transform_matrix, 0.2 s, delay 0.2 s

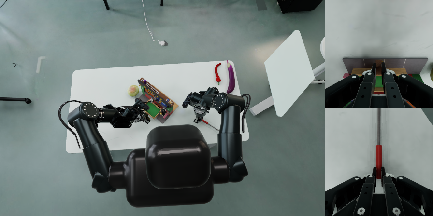R 308 -245 36, -14 -19 -97, -79 61 0, 12. L 345 108 78, 27 -28 -92, 71 71 -1, 12. Camera 9 17 1214, 31 -1 -95, -7 -100 -1
right matrix: -0.596 -0.791 -0.140 0.308 -0.769 0.612 -0.187 -0.245 0.234 -0.004 -0.972 0.036; gripper: 0.012
left matrix: -0.654 0.708 0.266 0.345 0.652 0.706 -0.277 0.108 -0.384 -0.008 -0.923 0.078; gripper: 0.012

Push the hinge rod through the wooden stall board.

right matrix: -0.746 -0.636 -0.198 0.309 -0.617 0.772 -0.155 -0.242 0.251 0.006 -0.968 0.065; gripper: 0.000
left matrix: -0.654 0.708 0.266 0.345 0.652 0.706 -0.276 0.108 -0.383 -0.007 -0.924 0.078; gripper: 0.000
